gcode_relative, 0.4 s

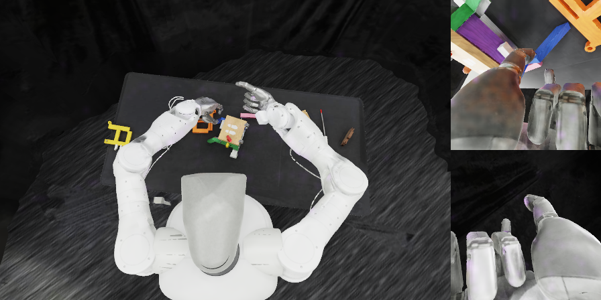R 602 -66 329, 29 90 33, -46 -17 87, 41, tips -48 -71 200, -46 -122 201, -24 -78 98, -3 -82 92, 18 -87 80. L 578 26 81, -6 -33 -94, 97 -24 2, 31, tips -46 73 197, -45 112 197, -25 75 101, -5 78 96, 15 80 86. Camera 42 -27 1288, 30 1 -96, 2 -100 -1

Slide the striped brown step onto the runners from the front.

T1 G91 G1 X10.0 Y-21.0 Z-2.0 A4.2 B3.3 C-3.3 S39.8
T2 G91 G1 X0.0 Y0.0 Z0.0 A0.0 B0.0 C0.0 S34.3
